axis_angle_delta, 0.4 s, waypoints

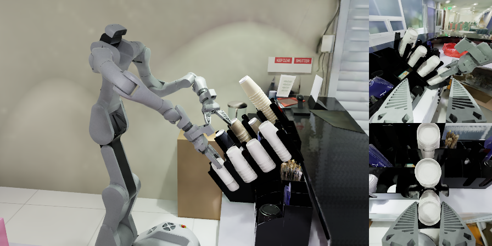R 478 -84 193, 64 16 -75, 24 -97 -1, 68. L 422 100 320, 60 -63 -50, -73 -69 -1, 119. Base. Camera 931 -1700 1018, -35 87 -34, 93 37 0

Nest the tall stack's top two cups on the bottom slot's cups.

right position: 2.0 0.5 -2.6; rotation: 0.61 -0.74 -0.30 0.4; gripper: 6.7
left position: 0.0 0.0 0.0; rotation: 0.97 0.06 0.22 0.4; gripper: 12.0
base: 0.0 0.0 0.0
